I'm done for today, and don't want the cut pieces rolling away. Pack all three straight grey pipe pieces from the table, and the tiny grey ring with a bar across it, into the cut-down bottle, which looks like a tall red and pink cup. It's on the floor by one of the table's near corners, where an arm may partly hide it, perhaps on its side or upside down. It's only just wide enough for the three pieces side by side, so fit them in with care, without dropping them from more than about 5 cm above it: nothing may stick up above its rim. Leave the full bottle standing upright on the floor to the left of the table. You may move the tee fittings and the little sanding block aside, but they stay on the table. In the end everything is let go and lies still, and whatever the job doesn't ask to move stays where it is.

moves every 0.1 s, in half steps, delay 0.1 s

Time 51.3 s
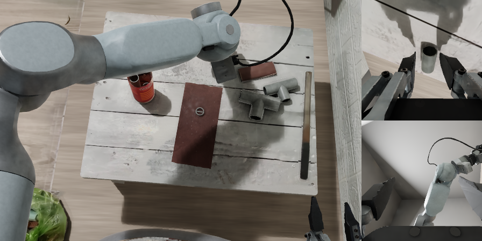C572 R567677275484471594470593523085e580641134 L529743382511589545405522480032e449633311

hold
L498502500500500502467
L498502500500500502467
L500500500500500500476
L498500500500500500480
L498500500500500500480
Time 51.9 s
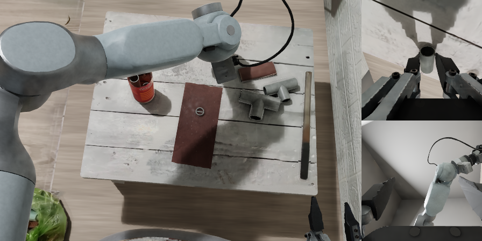C572 R567677275484471594470593523085e580641134 L528743382511589545404522480020e449632312

L502500500500500500480
L490474498
L477450495
L456442501493494493490
L447454496486490488490
